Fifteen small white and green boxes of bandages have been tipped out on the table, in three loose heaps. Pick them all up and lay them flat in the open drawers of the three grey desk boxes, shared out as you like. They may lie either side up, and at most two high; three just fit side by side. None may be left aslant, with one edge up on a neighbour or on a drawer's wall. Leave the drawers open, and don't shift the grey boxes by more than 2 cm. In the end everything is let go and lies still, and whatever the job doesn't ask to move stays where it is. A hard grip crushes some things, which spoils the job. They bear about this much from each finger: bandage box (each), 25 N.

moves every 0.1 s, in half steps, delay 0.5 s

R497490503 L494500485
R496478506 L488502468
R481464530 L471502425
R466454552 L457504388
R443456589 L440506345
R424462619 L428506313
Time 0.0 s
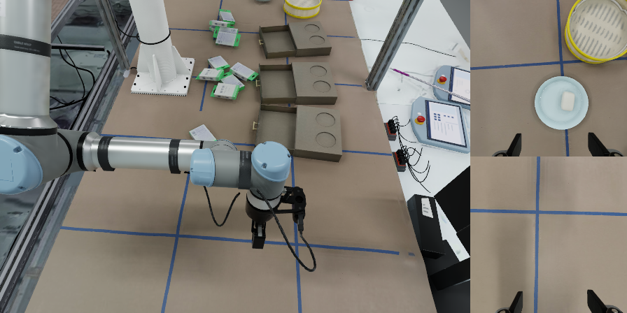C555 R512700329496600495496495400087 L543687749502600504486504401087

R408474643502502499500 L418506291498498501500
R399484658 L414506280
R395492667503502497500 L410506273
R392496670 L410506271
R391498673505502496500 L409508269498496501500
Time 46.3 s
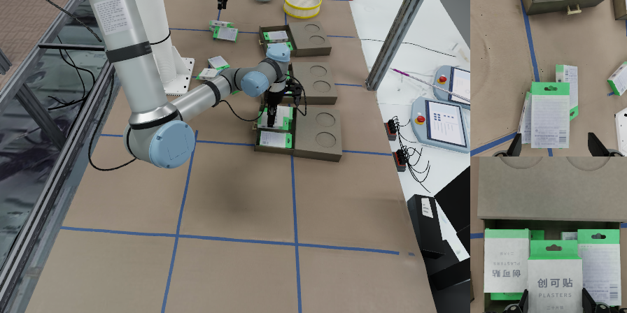C555 R534730458502600500488500401072 L477722648489590458477456413087

hold
hold
R505502498 L500512496
R514504496 L499522492
R522512495 L496548480
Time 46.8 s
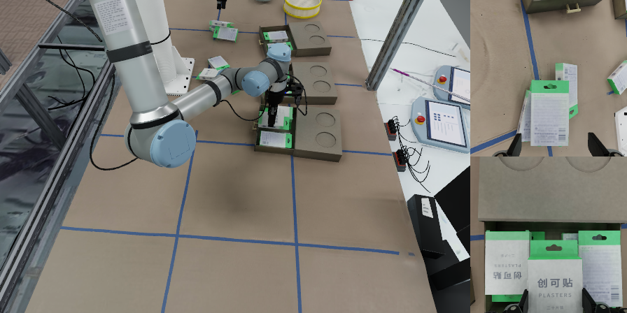C555 R534730458502600500487500401072 L477721648489590458477456413087

R527518497 L493570468
R523524497 L491576465
R517526499 L490578463
R511524500 L493564468
R504522500 L493552475
R503516501 L496534482498500501478
R499512503 L497522488498500501478
R498508505500500500507 L499512494498500501478
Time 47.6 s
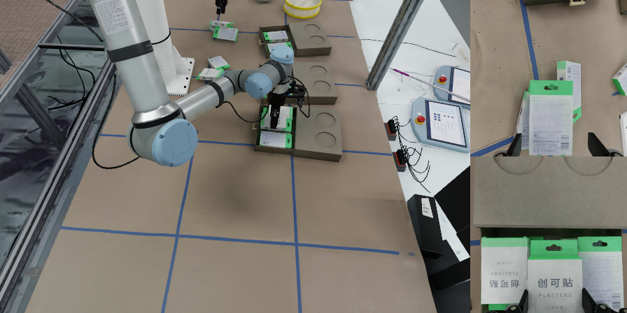C555 R537732457502600500487500401072 L476728645489590458477456413087

R498506505500500500507 L500508496
R498490505500500500507 L501504497500500500492
R499476503500498500507 L501504497
R484460527503500501513 L501490497
R472446550503502501508 L502478499
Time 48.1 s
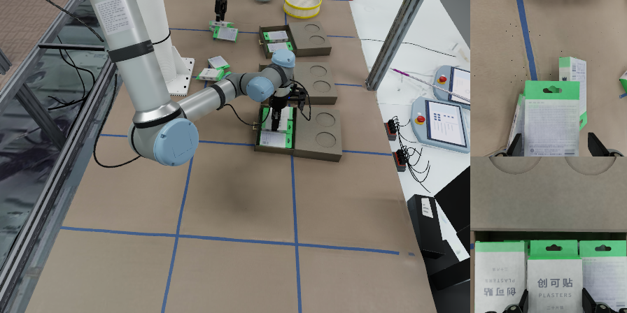C555 R538735457502600500487500401072 L475735642489590458477456413080

R445450594505514502509 L505454496
R421456633506524504509 L511432495
R401470666510538507505 L542430477504498500500
R391480684513550510500 L571434458507496501500
R384488693514558511500 L610452432516488502500
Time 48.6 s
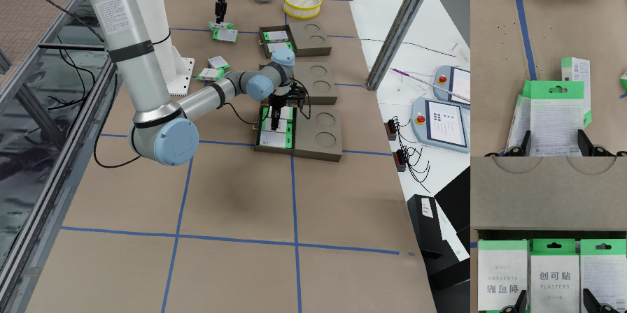C555 R537733458502600500487500401079 L475736642488590457477456413065

R381492699515562513500 L639468410524482500500
R379494702515564515500 L660484396531476501500
R378496703514566518500 L671494392535472500500
R378496703514566518500 L676502389537470499500
R378496703513566520500 L678506388539468498500
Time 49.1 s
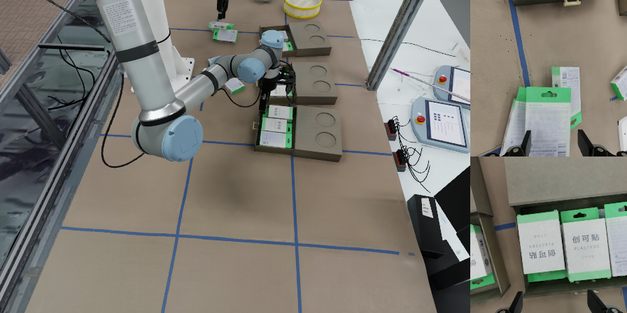C555 R526728477499600504472503404087 L479728639489590459478457412065

R378496703512566521500 L681510389540468497500
R379498702512566521500 L681512389540468496500
R378498703510564522500 L680512388540468496500
R378498703510560522500 L680512388537468495500
R383498694508550518500 L668512395531472495500
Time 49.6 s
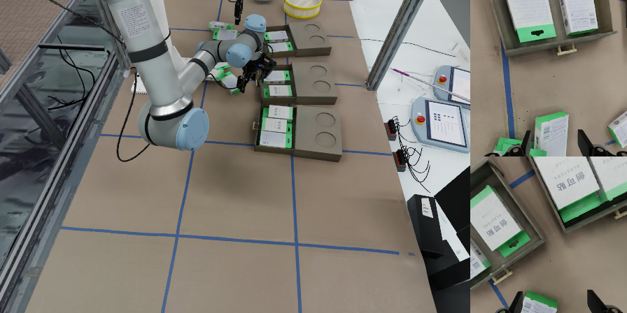C555 R509727507494599512442507419087 L502726624492596472489471405065

R388498683507540516500 L658510402524478496500
R409498650505526511500 L627506422518484496500
R428498619503516507500 L600504440512490497500
R452500578502508504500 L566502462505494498500
R471500548 L540500478
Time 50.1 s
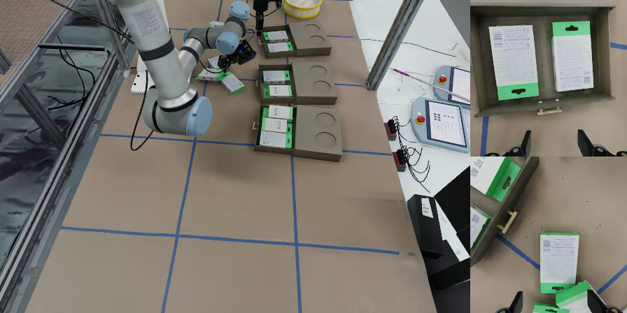C555 R491727537489597521418503443087 L529729606497600491504491401065

R483500525 L524498489
R490500513 L514498496
R494500507 L509498500
R497500503 L505498502
hold
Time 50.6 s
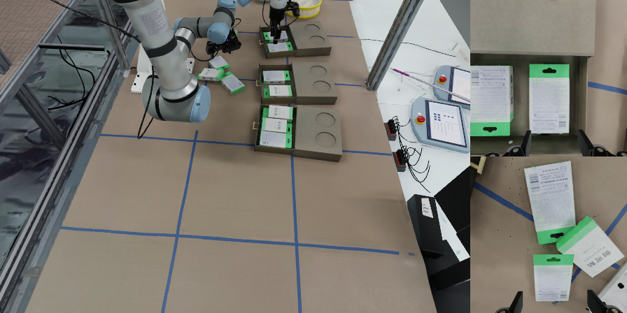C555 R478727558487596525410499455087 L546730595499600500512500401065

hold
hold
hold
hold
R501510502 L486498508
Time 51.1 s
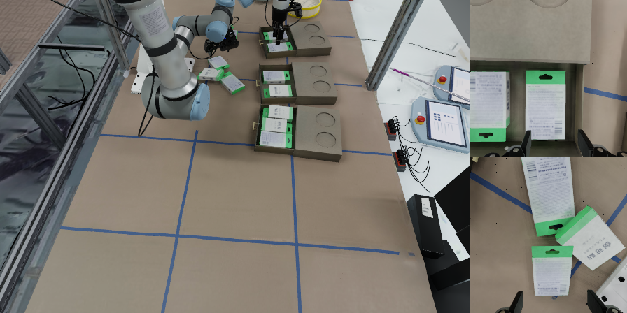C555 R476727561487596525410499456087 L549730594500600500513500401065

R500522504 L474498516
R496550511 L446494537498504501522
R493572518502500499500 L419494553496506502522
R490578522 L385490577489514505522
R490578522 L361486592483520505522
R491566519 L343482605475526507508
R492552517 L333480611470530507500
R494536511500500500478 L325478614468532506500
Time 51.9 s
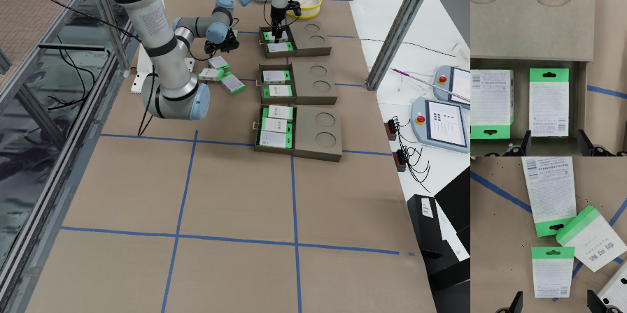C555 R476729561487596525410499456087 L546730596500600499512499401065

R496522506500500500478 L324478615468532506500
R497512503500500500478 L322476616467532504500
R499506503 L322476616467532504500
R499502503500500500485 L323476618466532502500
L323476618468532501500
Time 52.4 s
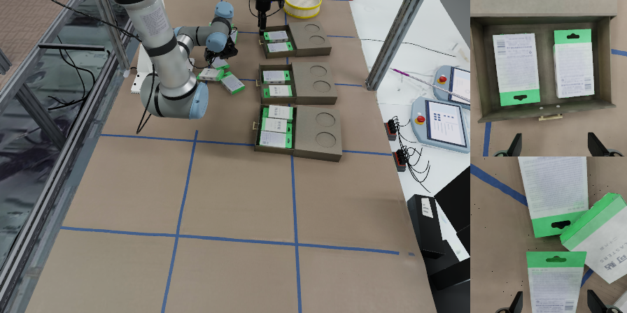C555 R475740564487596526410500456087 L526728610497599490502490401086

R498488505 L335476610471526500500
R499474507 L347478603478520499500
R502442514 L377482583485514500500
R503412521 L404486564491508500500
R526398504500494500500 L436490544496504500500
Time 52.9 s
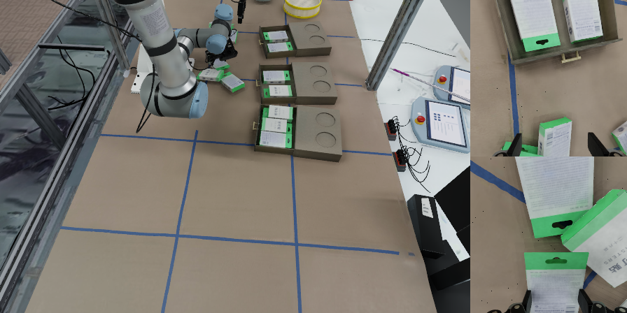C555 R475742564487596526410500456066 L500725628492596474486473405086

R549392483500488500500 L461494526
R587408444498466501500 L480498513
R616426411496448502500 L489500505
R637448385497430503500 L495500502
R649464368498418505500
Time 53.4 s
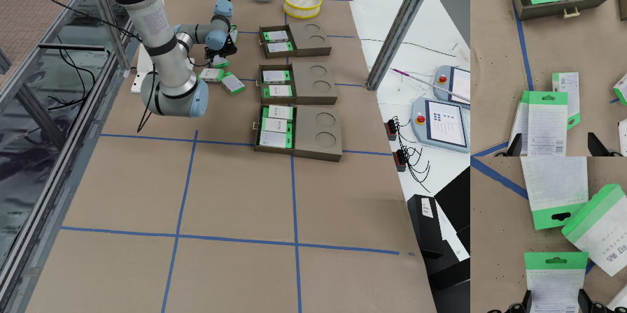C555 R475737566487596525410500455066 L479722642489593464477463410086

R654478359500410509500
R658488353502408510500
R659492351504406514500
R659496351506406515500
R661504350510406517500
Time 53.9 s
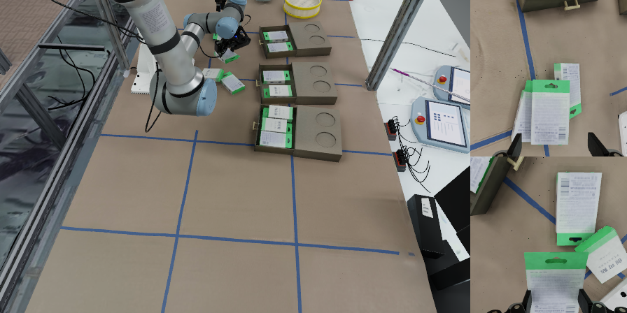C555 R487725557482596521421498439066 L476721645489593464476462411086

R661510350513408520500
R654520358513422518500
R647526367512436517500
R619528393507456512500
R595528414506472508500
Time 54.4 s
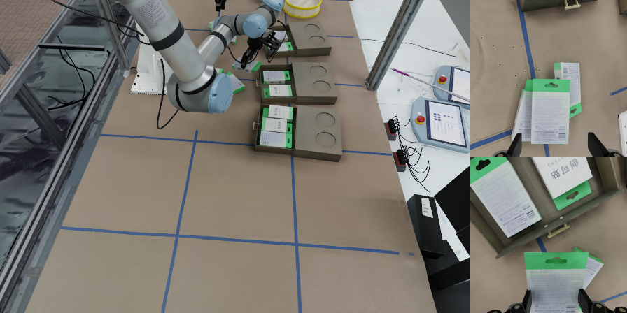C555 R511723536469595509459495409066 L476721645489593464476462411086

R563520444502484505500
R539512465502492504500
R522504481
R513500490
R507498497
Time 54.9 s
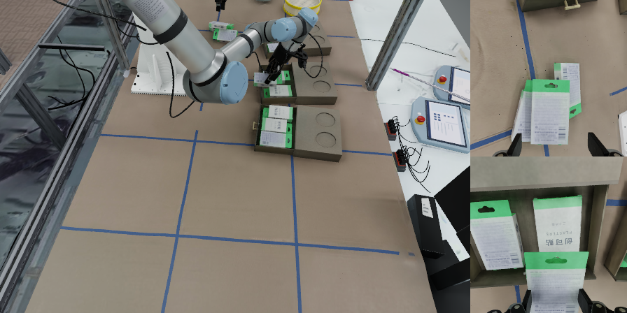C555 R533727516459591500497499400066 L476721644489593464476462410086

R505498498
R504496498
hold
hold
hold
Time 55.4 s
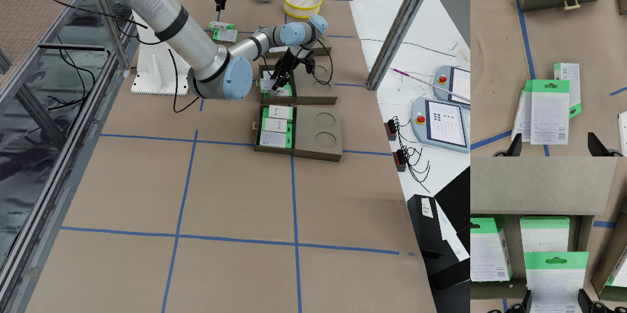C555 R538729511457590499502499400066 L476721644489593464476462411086

hold
hold
hold
hold
hold
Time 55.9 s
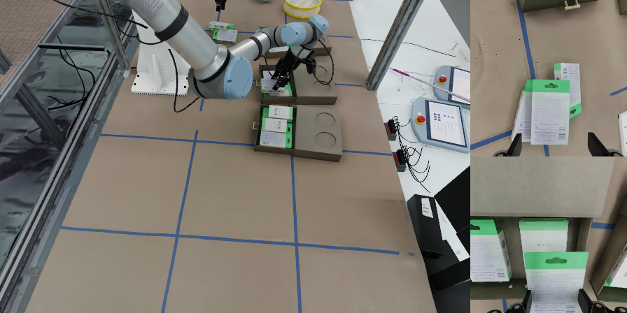C555 R539729510457590499502500400066 L476721644489593464476462411086

hold
R508508494 L498512496
R517512490499500498500 L497524493
R527526486500500496500 L495552485501502497500
R535536485 L495574474503504497500
R530540489 L493580470
R523542492 L493580470
R514532492 L495566474
R509520490 L497552477
R503512492 L497536484499500498478
R502506495 L499522487499500498478
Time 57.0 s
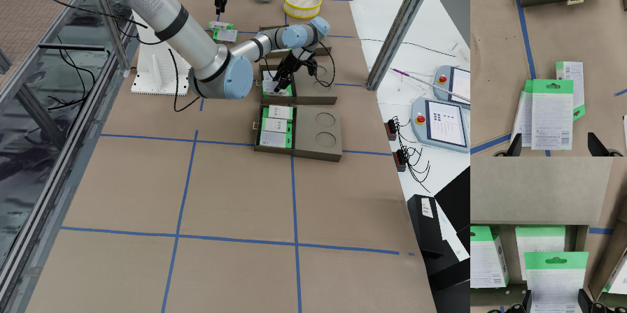C555 R541732509458591499502500400066 L475726643489593465475463410086

R500506496500500500513 L499512492499500498478
R500504496500500500513 L499506494
R500492496500500500513 L500502496500500500492
R501480497500500500513 L500502496
R486458504499500498516 L501488497
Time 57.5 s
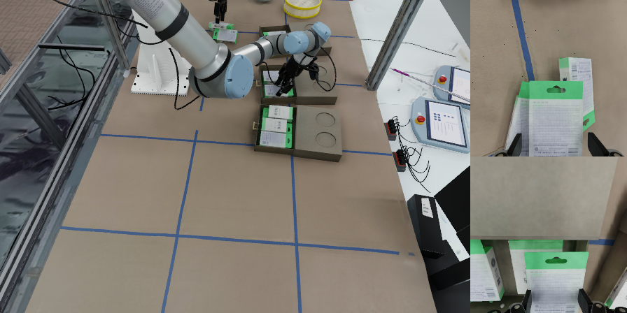C555 R544736508459591499502500400066 L474736640490593465474464410086

R474436511499502498508 L501474497
R433432532495506493509 L510448493
R397434548493510488509 L519424489
R359448567489516481505 L560426467504494500500
R333464578486520478500 L596434444509490500500
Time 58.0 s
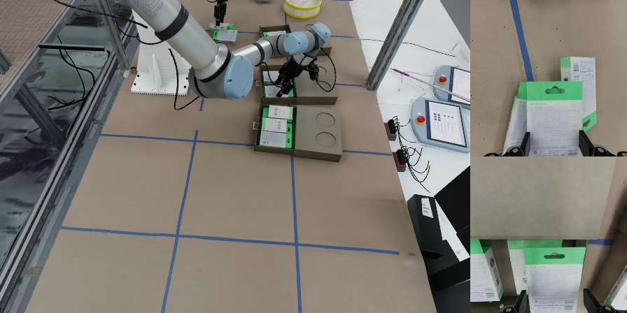C555 R543735507459591499502500400079 L474737639491593465474464410065

R319476585486524473500 L636456418518480501500
R311486588485526472500 L667472398525474502500
R308492589487528471500 L684488388531468501500
R306494590487528471500 L695498383533466501500
R306496590487528471500 L700504383535464500500
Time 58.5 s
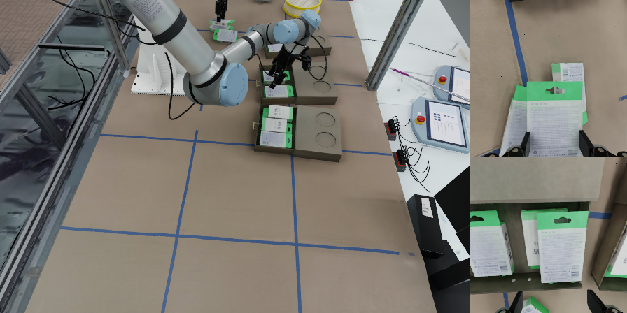C555 R535727511462592498499498400087 L476731638490593465474464410065

R307496592489528470500 L701508380534462498500
R319498585490524474500 L703508380536462497500
R332498579493518479500 L703510380535462495500
R364498564496512486500 L694510386531466495500
R393498550499508492500 L684508392524472496500
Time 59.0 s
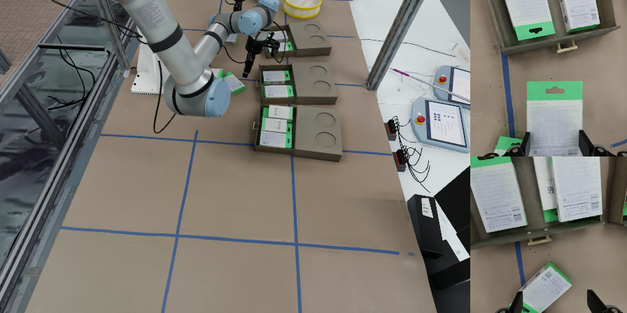C555 R505724525477597494483490402087 L501727622494597477487476404065

R429498533500504496500 L651506411518480496500
R456496524 L620504430512488497500
R476496515 L581500455505492498500
R487496510 L550498474
R494496507 L527498488
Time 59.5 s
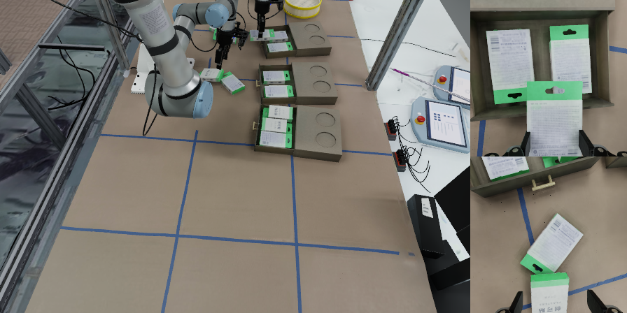C555 R479724537488599491471488405087 L531730604498600494506494400065

R496496506 L515498495
R498498505 L509498500
R499498503 L505498502
hold
hold
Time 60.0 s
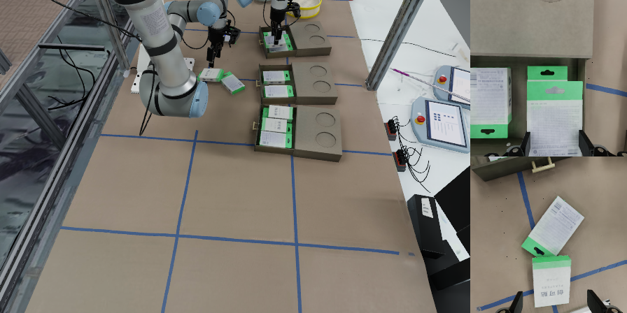C555 R472724540489599492470489405087 L547731594500600500512500401065

hold
hold
hold
R497512499 L505504498
R492524497503498497500 L515508494
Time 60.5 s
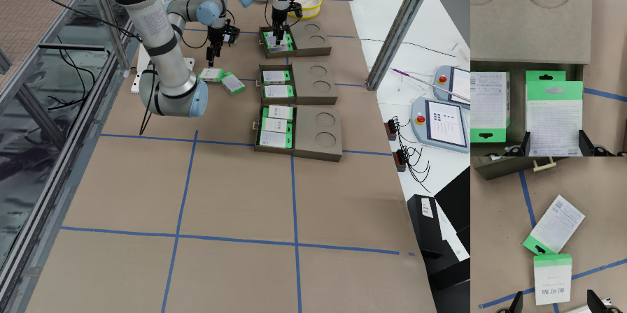C555 R472724541489599492470489405087 L549730594500600500513500401065

R483552497512496493500 L521522488501502502500
R473580494518494487500 L527534486
R473590494518494487500 L522540486
R476590495515496489500 L517542488
R483576497510498493500 L511532486
R489564496505498496500 L506524484
R494544496504500498484 L502514484
R496530495502500499484 L501508487
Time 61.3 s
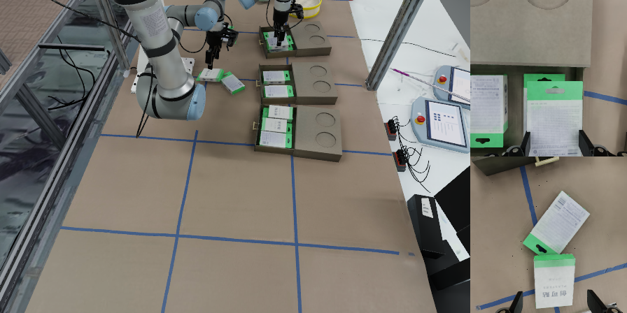C555 R471729541492600496471494405087 L551733593499600500513500401065

R497518497500500500484 L499506492501500502514
R498512496 L499504494501500502514
R498508496500500500491 L498494495501500502514
R498506496 L498482496501500502514
R498490496 L484464503500502500510
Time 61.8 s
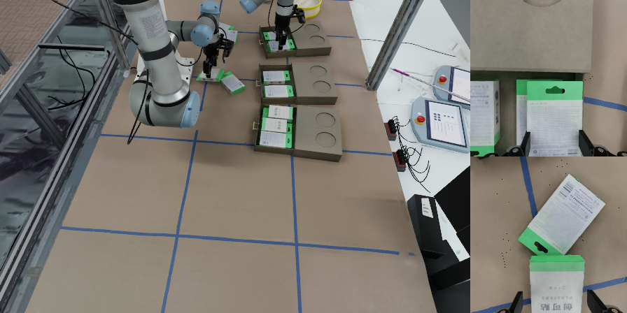C555 R468739541496600501472500404087 L553737592499600500512500401065

R498476496 L473448508500502500508
R513448499 L436444524505506498508
R524424500 L405448542512510497508
R576422504500494504500 L369458556518516496500
R623426507499488507500 L342470563524522496500
